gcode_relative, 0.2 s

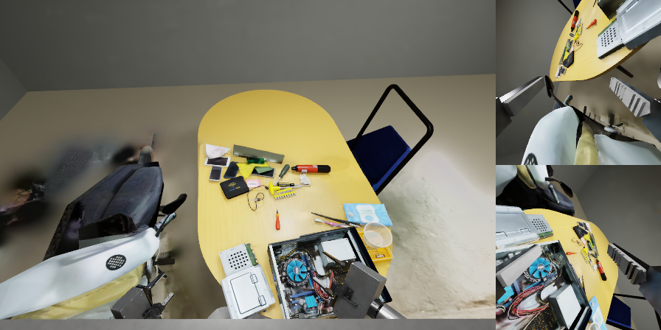R 293 -210 310, 71 58 -39, 64 -31 70, 78. L 268 269 207, 81 -41 -42, -54 -25 -81, 78. Base. Camera 84 1 1031, 64 1 -77, 0 -100 -1

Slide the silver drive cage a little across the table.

T1 G91 G1 X-6.9 Y5.5 Z-8.8 A-1.3 B-1.3 C1.6 S77.6
T2 G91 G1 X-5.4 Y-6.1 Z-7.4 A1.1 B-0.3 C-1.6 S77.6
